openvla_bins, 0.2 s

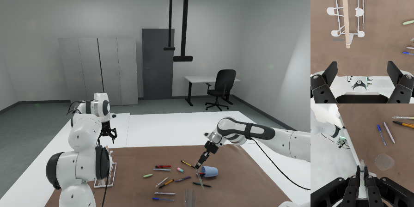R 248 369 948, -59 81 -3, 33 27 91, 10. L -324 271 1072, 5 97 22, 99 -7 11, 88. Camera 976, 0 -93 -36

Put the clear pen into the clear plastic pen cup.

124 131 126 142 103 130 0 128 128 128 128 128 128 254
